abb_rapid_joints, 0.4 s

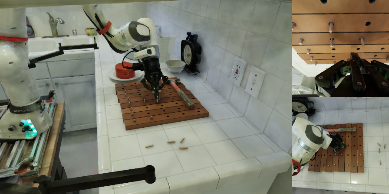R joints 10 14 -9 -124 -45 129 123, 555 -97 63, 2 -57 -82, 100 2 1, 4. Camera 344 -796 500, 19 83 -52, 97 -23 0
MoveAbsJ [10.2,13.9,-8.7,-124.3,-45.1,128.9,122.9], vmax, fine, tool0;
g_MoveTo 4.2;

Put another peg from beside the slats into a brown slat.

MoveAbsJ [11.2,15.8,-8.9,-123.0,-47.2,126.7,124.6], vmax, fine, tool0;
g_MoveTo 0.0;
